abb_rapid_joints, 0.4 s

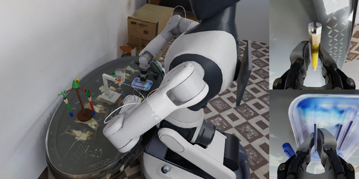R joints -7 -47 -46 -82 -153 -24 -35, 387 -288 13, 0 0 -100, -14 99 0, 3. L joints 49 -51 4 -101 67 -36 -57, 249 163 15, 0 0 -100, -93 38 0, 16. Camera -47 700 958, 34 -64 -69, -89 -47 0
T_ROB_R: MoveAbsJ [-6.7,-47.2,-45.7,-82.5,-153.1,-24.4,-35.3], vmax, fine, tool0;
T_ROB_R: g_MoveTo 2.9;
T_ROB_L: MoveAbsJ [49.0,-50.8,4.4,-101.4,67.0,-36.2,-57.3], vmax, fine, tool0;
T_ROB_L: g_MoveTo 16.0;

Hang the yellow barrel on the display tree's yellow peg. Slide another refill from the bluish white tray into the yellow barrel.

T_ROB_R: MoveAbsJ [2.1,-42.1,-43.5,-90.5,-148.0,-28.3,-41.6], vmax, fine, tool0;
T_ROB_R: g_MoveTo 0.0;
T_ROB_L: MoveAbsJ [48.2,-43.0,0.5,-112.7,64.4,-30.0,-58.6], vmax, fine, tool0;
T_ROB_L: g_MoveTo 0.0;
